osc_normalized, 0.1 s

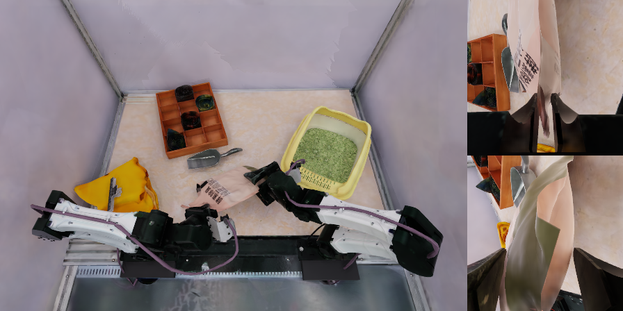R 209 -60 131, 72 41 -56, -40 -40 -82, 73. L 93 86 185, 62 -54 -57, -75 -18 -64, 11. Camera -166 -16 970, 50 3 -87, 0 -100 -3

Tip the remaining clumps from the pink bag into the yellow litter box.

[0.000, 0.000, 0.000, 0.000, 0.000, 0.000, 0.26, 0.000, 0.000, 0.000, 0.005, -0.005, -0.004, 1.00]
